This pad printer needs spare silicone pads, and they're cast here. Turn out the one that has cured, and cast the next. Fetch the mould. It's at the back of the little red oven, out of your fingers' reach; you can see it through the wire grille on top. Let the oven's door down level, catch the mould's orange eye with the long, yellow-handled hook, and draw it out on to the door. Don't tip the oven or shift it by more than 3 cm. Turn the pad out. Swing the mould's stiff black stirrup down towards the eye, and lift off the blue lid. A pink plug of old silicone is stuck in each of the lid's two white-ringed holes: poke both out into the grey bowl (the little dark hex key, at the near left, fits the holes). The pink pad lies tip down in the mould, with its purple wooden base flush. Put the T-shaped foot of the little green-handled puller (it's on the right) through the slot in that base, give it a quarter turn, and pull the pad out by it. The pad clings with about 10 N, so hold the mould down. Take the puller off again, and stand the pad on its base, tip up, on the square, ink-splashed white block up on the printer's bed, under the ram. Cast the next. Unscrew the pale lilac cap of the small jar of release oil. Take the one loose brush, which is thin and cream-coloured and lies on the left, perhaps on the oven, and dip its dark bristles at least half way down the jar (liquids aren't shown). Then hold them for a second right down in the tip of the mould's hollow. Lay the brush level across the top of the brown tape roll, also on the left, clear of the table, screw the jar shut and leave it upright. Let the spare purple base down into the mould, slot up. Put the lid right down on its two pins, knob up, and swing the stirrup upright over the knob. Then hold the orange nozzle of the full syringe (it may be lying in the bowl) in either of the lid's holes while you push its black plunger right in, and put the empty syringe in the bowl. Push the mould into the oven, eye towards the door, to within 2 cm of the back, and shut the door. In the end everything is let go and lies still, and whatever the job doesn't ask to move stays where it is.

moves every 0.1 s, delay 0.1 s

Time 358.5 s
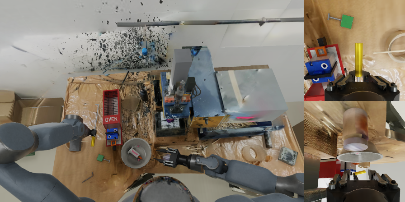C562 R510770313411538526472500404042e646697260 L426773345507594534400505508018e407623277

L519483485515507494490
L520483484514508493490
L520482483513509492490
L519481484511511492490
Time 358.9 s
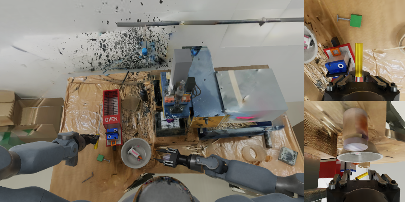C562 R510770313411538526472500404042e646697260 L433765339522583551403512522018e400622263

L520482483509513492490
L517486483503514492490
L516490481496515492490
L512494483494514493490
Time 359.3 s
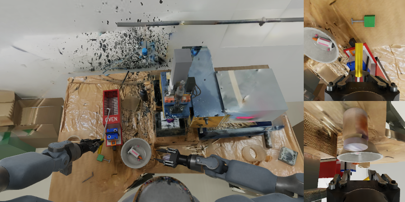C562 R510770313411538526472500404042e646697260 L442759329544577546413524543018e397621256

L511497483493513493490
L513502480490512492490
L514505480489511492490
L513508478488507490490
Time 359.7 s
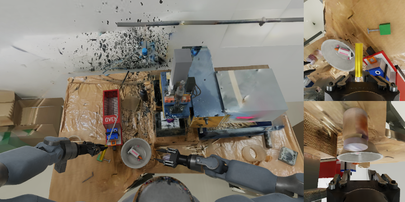C562 R510770313411538526472500404042e646697260 L449759320559576526425540553018e396623258

L512510478488504489490
L509512479488499488490
L508512480488496488490
L506513480488494488490
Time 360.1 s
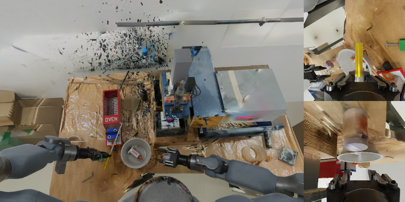C562 R510770313411538526472500404042e646697260 L453764311572569512434561544018e392631263

L506512482488493488490
L505512483488491488490
L504512484489491488490
L503512484489490489490
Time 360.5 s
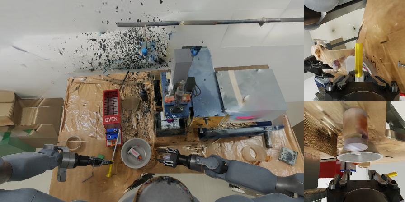C562 R510770313411538526472500404042e646697260 L455768303582557510443578524018e386641264

L503512485489490489490
L502507490494494493490
L500507493495494495490
L501506493494493494490
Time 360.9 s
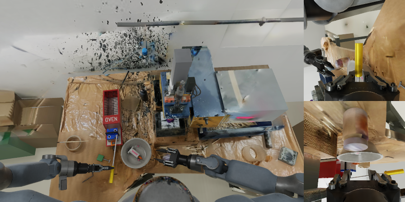C562 R510770313411538526472500404042e646697260 L456772299586549513450586509018e381650263

L502507489493494493490
L501504494496497496490
L500504497497497497490
L499505495496496497490
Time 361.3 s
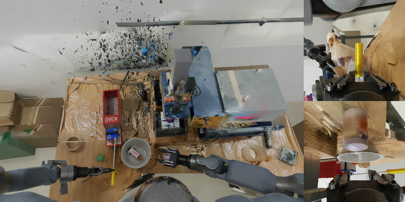C562 R510770313411538526472500404042e646697260 L457773297589543515456590500018e378655261

L498507494496496497490
L499505495497496497490
L500503497497496497490
L501502496497497497490
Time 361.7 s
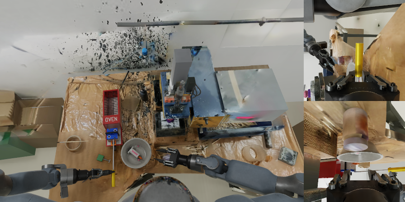C562 R510770313411538526472500404042e646697260 L456776294589541518460591493018e377659260

L501502496497497497490
L500501498
L500501500
hold
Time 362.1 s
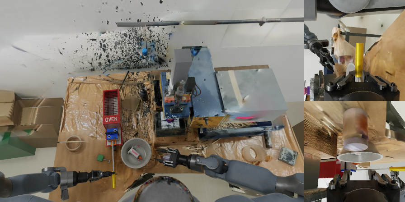C562 R510770313411538526472500404042e646697260 L456776293590539519462592489018e376660259

hold
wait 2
L500502500
L501504500499501500490
L501505499
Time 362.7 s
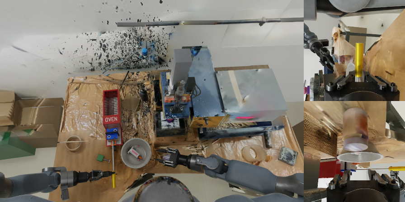C562 R510770313411538526472500404042e646697260 L456777293590539519463592489018e376661258

L500503500
L500504499
L500505500
L499505500
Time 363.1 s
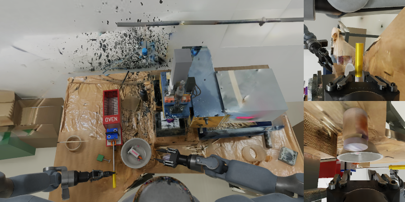C562 R510770313411538526472500404042e646697260 L457779294590539519463592489018e375663258

L499505500
L499506500
L500506500
L500505500
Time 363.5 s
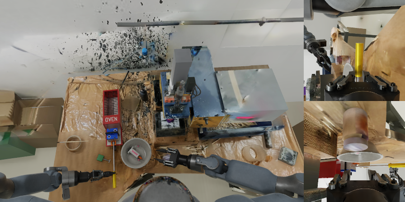C562 R510770313411538526472500404042e646697260 L456781294590539519462592489018e375665258

L500504500
L499502502
L499501504
L499500505
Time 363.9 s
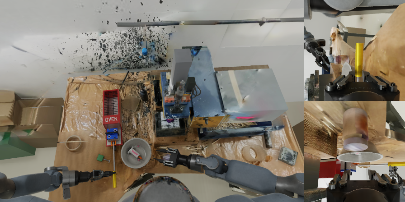C562 R510770313411538526472500404042e646697260 L456782295590539519462592489018e375667258

L499500505
L499500505
L499500505
L499500506
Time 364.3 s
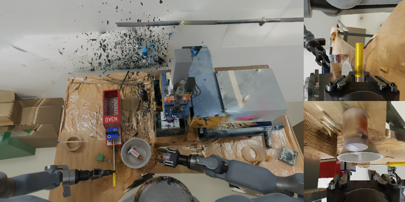C562 R510770313411538526472500404042e646697260 L456782296590539518463592489018e375667259

L499500507
L499500507
L499500506
L499500506
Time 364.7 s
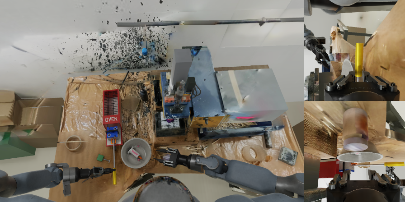C562 R510770313411538526472500404042e646697260 L456782298590539518463592488018e375667259

L499500507
L499500507
L499499506
L499499506
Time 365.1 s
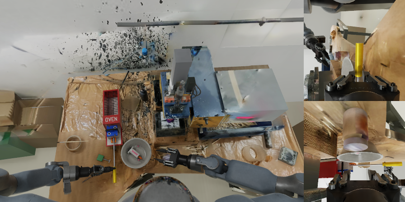C562 R510770313411538526472500404042e646697260 L456782300590539518462592488018e375667260

L499499507
L499500507
L499500507
L499499507
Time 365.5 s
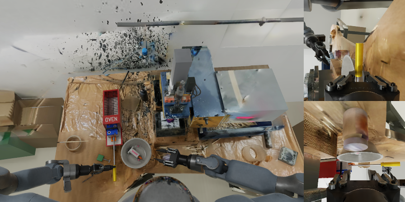C562 R510770313411538526472500404042e646697260 L456782302590539518462592488018e375668262

L499499507
L499499506
L499499506
L500500507
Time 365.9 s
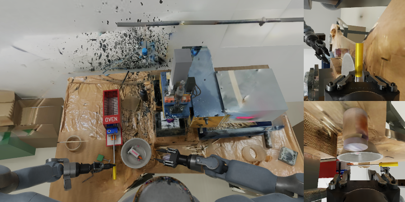C562 R510770313411538526472500404042e646697260 L455782304590539518462592488018e376668263

L500500507
L499499507
L499499507
L499499507
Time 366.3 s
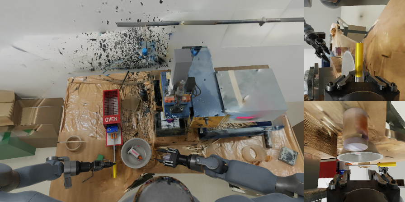C562 R510770313411538526472500404042e646697260 L455782306590539518462592488018e376668264

L500499504
L500499502
hold
hold
L498500516
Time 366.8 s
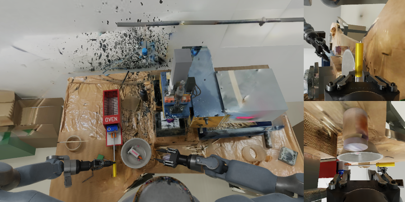C562 R510770313411538526472500404042e646697260 L455782307590539518462592488018e377668266

L496500531
L493500538
L493500536
L493501536
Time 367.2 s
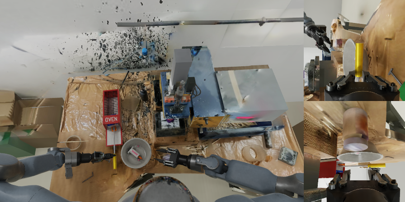C562 R510770313411538526472500404042e646697260 L454782320590539518463592488018e380669273

L493501537
L493501537
L493501536
L493501534
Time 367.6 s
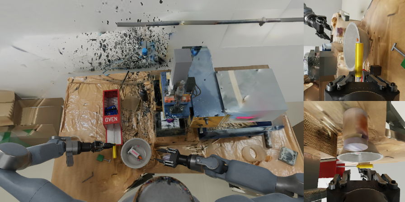C562 R510770313411538526472500404042e646697260 L453782335590539518463592488018e384671281

L495501522
L496501518
L497500517e510501516
L497499519e511500516
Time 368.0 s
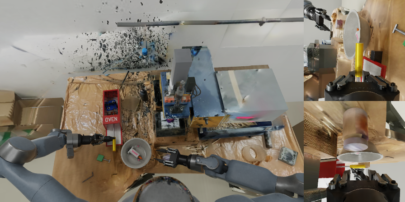C562 R510770313411538526472500404042e646697260 L452782343590539518463592488018e387673287

L496501514
L497501511
L498500510
L499499509
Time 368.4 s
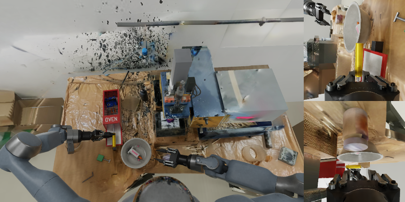C562 R510770313411538526472500404042e646697260 L451782348590539518462592488018e390674290

L499500507
L499500506
L499499507
L500499507
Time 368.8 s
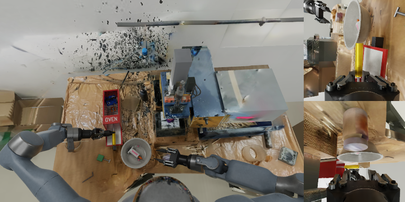C562 R510770313411538526472500404042e646697260 L450782350590539518462592488018e391675292

L500499506
L500499503e504498505
L500499502e504498505
hold
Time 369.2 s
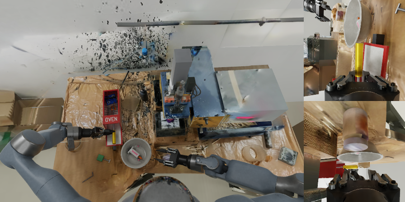C562 R510770313411538526472500404042e646697260 L450782351590539518462592488018e392675293

hold
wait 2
L501497499
L501494496
L501487495
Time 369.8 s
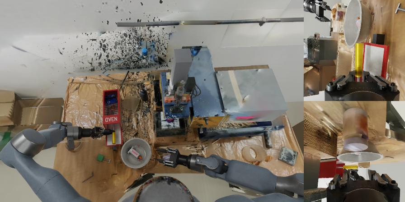C562 R510770313411538526472500404042e646697260 L451781351590539519462592489018e392673292

L500482494
L503486482
L505494468
L506500464
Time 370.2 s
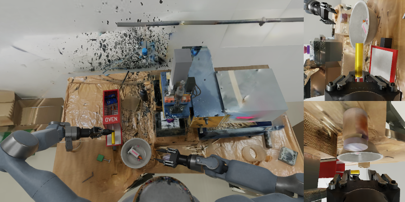C562 R510770313411538526472500404042e646697260 L450776345590540519462592489018e389667288

L508498465e494488487
L508498464e494488486
L506499465
L506499465
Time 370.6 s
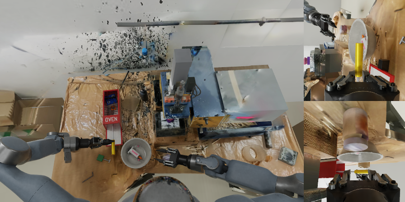C562 R510770313411538526472500404042e646697260 L452775331590540519462592489018e386663281

L507499466
L507499468
L506499480
L505499484
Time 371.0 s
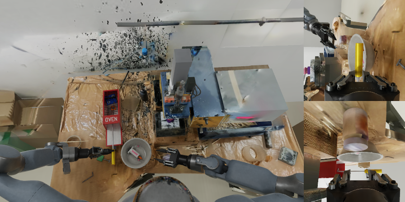C562 R510770313411538526472500404042e646697260 L454775320590539519462592489018e382661275

L503499483
L503500482
L503500486
L503500489
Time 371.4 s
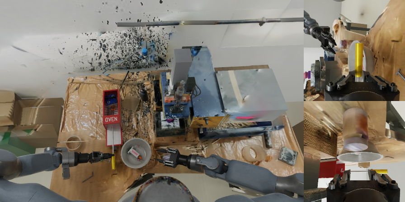C562 R510770313411538526472500404042e646697260 L454775314590539519462592489018e381660272

L503500491
L502500492
L502500492
L502500493
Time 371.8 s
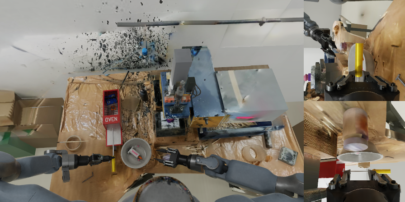C562 R510770313411538526472500404042e646697260 L455775312590539519462592489018e381660271

L502500493
L502500493
L501500494
L501500497
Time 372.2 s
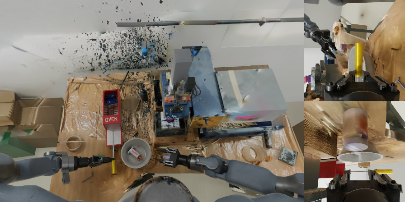C562 R510770313411538526472500404042e646697260 L455774310590539519462592489018e380659270

L501501498
L501501498
L501501498
L501501498
L501501498
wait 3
L492501500500497507490
L484502501501495514490
L482499503502494515490
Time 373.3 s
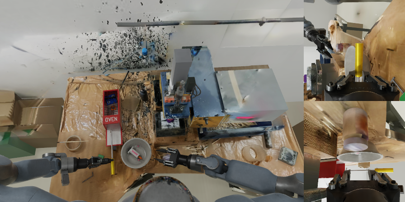C562 R510770313411538526472500404042e646697260 L451776309585548522453587488018e381654268

L482499503502495515490
L481500504501495516490
L481500507500496517490
L481500511499497516490
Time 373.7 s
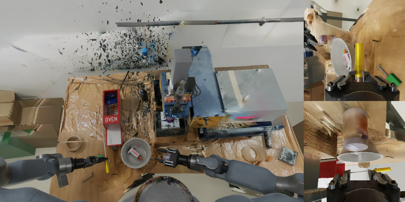C562 R510770313411538526472500404042e646697260 L442777312568567529434574486018e387640267

L480499515498498516490
L481500520496499517490
L483501523494500516490
L486502524494501515490
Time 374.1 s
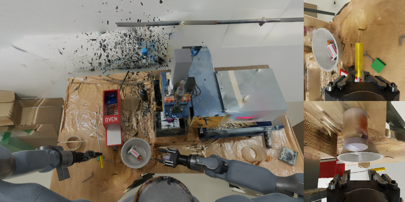C562 R510770313411538526472500404042e646697260 L435778320550583527419555480018e397630272

L485505524494501516490
L488507524494502516490
L490509523494503516490
L489512525494504516490
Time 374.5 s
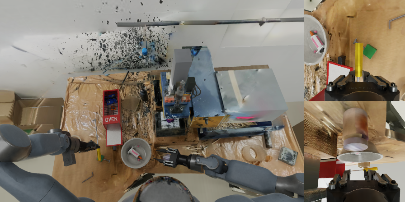C562 R510770313411538526472500404042e646697260 L430781329529594518408532478018e410626283

L488513528495505516490
L487514529497507514490
L487514526498507511490
L487512522498506509490
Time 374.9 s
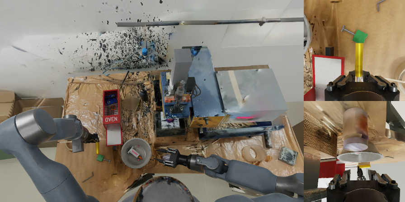C562 R510770313411538526472500404042e646697260 L425787339511599511402512485018e421628295

L490509519499505507490
L492507516500504506490
L493506512500504505490e500508506
L495504510500504504490e496507503
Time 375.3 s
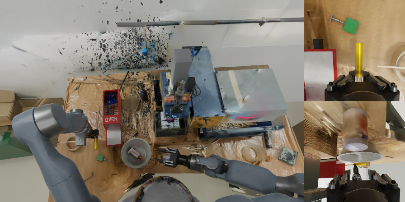C562 R510770313411538526472500404042e646697260 L423790345502599510400503492018e426632301

L496503509
L496503507500501502490
L496503506500502502490
L497502506
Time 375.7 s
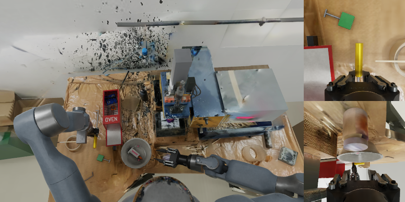C562 R510770313411538526472500404042e646697260 L421792348500600510400500495018e425634302

L497501506500501502490
L497501506500502502490
L499501505e494503499
L498501503e493502498
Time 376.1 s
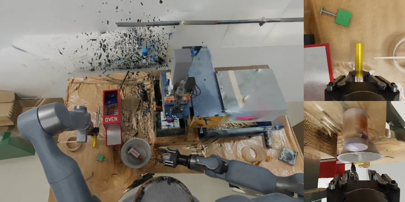C562 R510770313411538526472500404042e646697260 L421793349498600510400499497018e426635303

L499500502
hold
L499499502
L499499502
hold
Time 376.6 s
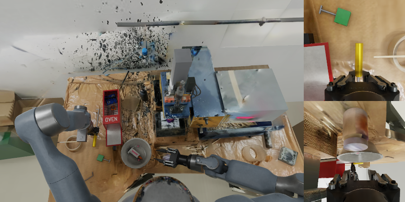C562 R510770313411538526472500404042e646697260 L421793350498600510400499497018e424636303

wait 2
L500502501
L500504500
L500505500
L501504501
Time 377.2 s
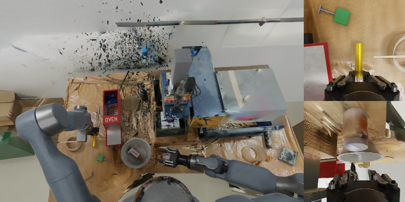C562 R510770313411538526472500404042e646697260 L420794350498600510400499497018e424637303

L501504501
L500505501
L500505500
L500504500e494504499
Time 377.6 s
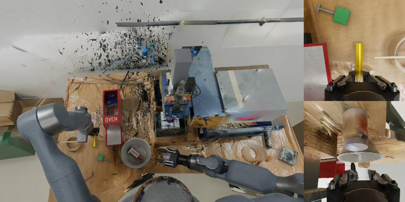C562 R510770313411538526472500404042e646697260 L420796350498600510400499497018e424638304

L500503500e494503498
L500503500
L500503500
L500503501
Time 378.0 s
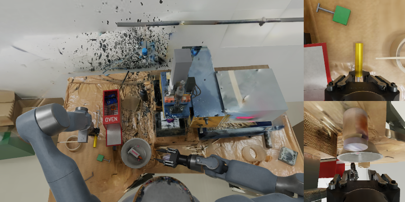C562 R510770313411538526472500404042e646697260 L421797350498600510400499497018e423639304

L499503501
L499504500
L500500500
hold
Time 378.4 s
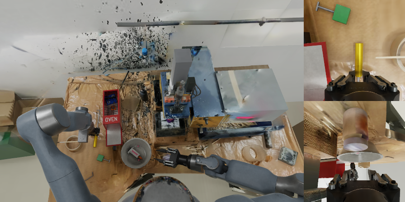C562 R510770313411538526472500404042e646697260 L421797350498600510400499497018e423639304

L500499500
L500498500
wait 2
L500499500500500500523
L500499500500500500523
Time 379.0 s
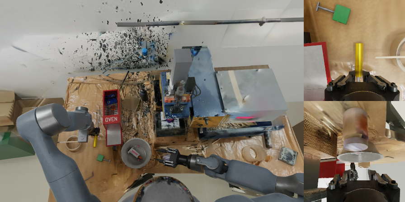C562 R510770313411538526472500404042e646697260 L421797350498600510400499497020e423639304

L500499500500500500519
L500499499500500500506
L500484499
L500469499
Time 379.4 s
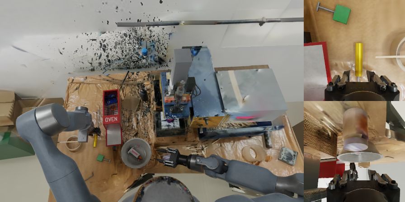C562 R510770313411538526472500404042e646697260 L421795350498600509400499497040e423636302

L499460502
L500460500
L500477500
L500494499
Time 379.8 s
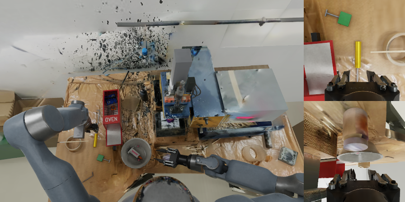C562 R510770313411538526472500404042e646697260 L421780351498599510400499497040e424628296

L500502497
hold
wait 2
L512500490503499500500
L524499482506498501500
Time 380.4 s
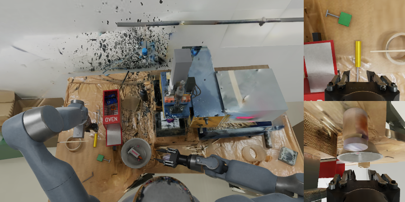C562 R510770313411538526472500404042e646697260 L422780350498599513400498496040e424626295

L528498477504498501500
L529500477504498500500
L529501478506498500500e497494492
L527502477505499500500e495497493
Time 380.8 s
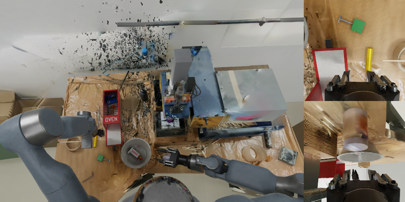C562 R510770313411538526472500404042e646697260 L432780342496598521400497493040e426623292

L529505477505498500500
L528508479505498500500
L526510477503499500500
L515507484
